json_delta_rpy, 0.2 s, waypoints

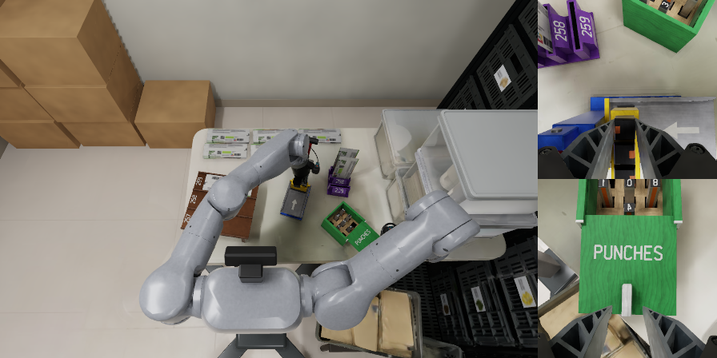R 218 -457 115, 25 23 -94, 67 -74 -1, 26. L 470 -186 152, -6 -27 -96, -95 31 -2, 18. Camera -91 -32 1212, 48 -1 -88, -1 -100 1

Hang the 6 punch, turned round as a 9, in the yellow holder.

{"right": {"position": {"x": 0.0, "y": 0.3, "z": 0.1}}, "left": {"position": {"x": 0.0, "y": 0.0, "z": -0.1}, "grip": 0.00}}
